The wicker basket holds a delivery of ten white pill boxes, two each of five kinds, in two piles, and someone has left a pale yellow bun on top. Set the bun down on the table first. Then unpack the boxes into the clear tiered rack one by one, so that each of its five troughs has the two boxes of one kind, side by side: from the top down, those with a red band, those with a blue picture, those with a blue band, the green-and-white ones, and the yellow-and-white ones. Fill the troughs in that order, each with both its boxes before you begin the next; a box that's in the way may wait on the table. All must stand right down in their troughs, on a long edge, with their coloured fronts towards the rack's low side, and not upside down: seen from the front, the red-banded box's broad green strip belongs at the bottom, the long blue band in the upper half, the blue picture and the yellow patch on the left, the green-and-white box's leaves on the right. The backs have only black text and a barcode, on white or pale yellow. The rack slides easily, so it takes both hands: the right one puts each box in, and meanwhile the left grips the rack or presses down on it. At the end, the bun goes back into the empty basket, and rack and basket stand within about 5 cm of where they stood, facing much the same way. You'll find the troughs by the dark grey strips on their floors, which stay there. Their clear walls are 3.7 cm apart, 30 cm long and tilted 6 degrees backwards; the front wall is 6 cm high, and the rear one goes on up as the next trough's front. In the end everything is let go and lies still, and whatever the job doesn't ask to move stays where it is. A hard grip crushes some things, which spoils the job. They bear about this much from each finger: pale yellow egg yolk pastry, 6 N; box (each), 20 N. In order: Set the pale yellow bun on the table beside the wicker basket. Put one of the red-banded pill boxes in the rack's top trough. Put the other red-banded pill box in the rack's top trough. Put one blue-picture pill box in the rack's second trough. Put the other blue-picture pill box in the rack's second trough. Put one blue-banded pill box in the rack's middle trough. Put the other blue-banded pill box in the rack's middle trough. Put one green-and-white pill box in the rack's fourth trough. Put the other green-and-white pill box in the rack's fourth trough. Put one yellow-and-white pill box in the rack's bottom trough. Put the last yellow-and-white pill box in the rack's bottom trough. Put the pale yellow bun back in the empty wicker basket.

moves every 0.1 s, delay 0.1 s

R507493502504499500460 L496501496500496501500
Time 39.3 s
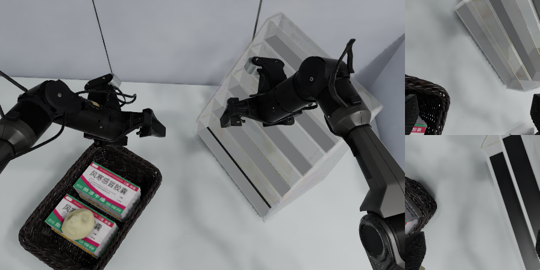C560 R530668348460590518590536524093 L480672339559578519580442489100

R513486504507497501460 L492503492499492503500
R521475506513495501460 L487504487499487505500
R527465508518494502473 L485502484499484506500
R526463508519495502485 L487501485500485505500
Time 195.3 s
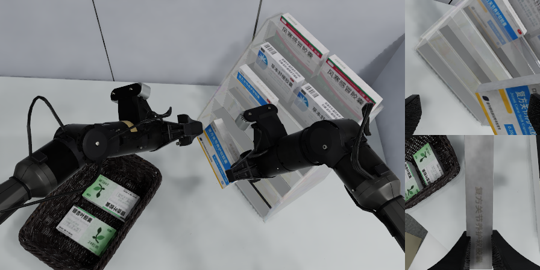C560 R529664321459589522583525551017 L500663340561564546578444474095

R547492517513497476500 L507532530507517513495
R548490517512498476500 L507531530507517513495
R535490513509499483500 L504523520504512509492
R535488513509500483500 L504522519504512509492
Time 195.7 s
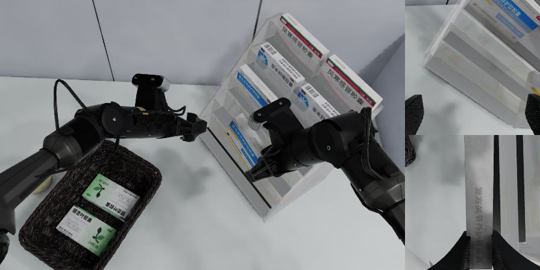C560 R543663325481593532584499555017 L502673350560569541579458455088

R538485514510500482500 L504523521505513510492
R532486512509500484500 L504521519504511508492
R529486511508501486500 L503525521505513510492
R526486509507501488500 L504528524506514512492
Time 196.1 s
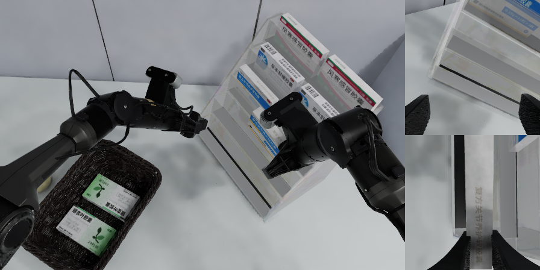C560 R553660329497592539582480554017 L505679357559572537575469441075

R518489507505501492500 L504531529507517514492
R511491505504500495500 L504534530507518515492
R506494503502500498500 L504533529507518514492
R504495502 L503531526507516513492
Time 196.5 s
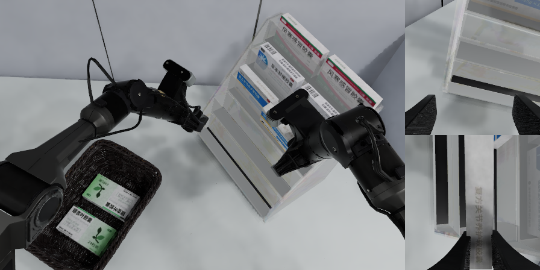C560 R556659330502591541581475553017 L507689368555577532565486425063

R503495502 L501524519505512510492
R503495503 L502521515503508508492
R503495502 L502519512501506506492
R502497502 L503518510501505505492
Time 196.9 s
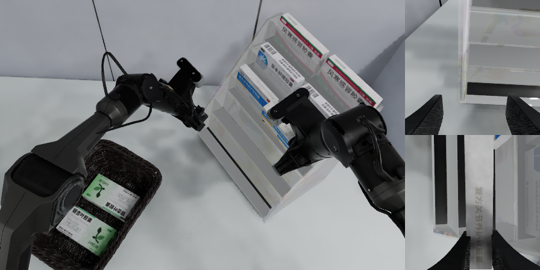C560 R556658330502591542581474553017 L509695373552580531558494418051

R501499501 L502516507500504504492
R501500500 L501514505500503503492
L500510503500502502492
L501509502499501501492
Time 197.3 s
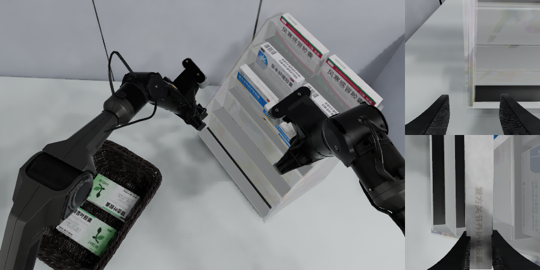C560 R557657330502591542581474553017 L509698375551581530555497417041

L501509502499500501492
L502511502499500501492
L503511502499500501495
L503510501
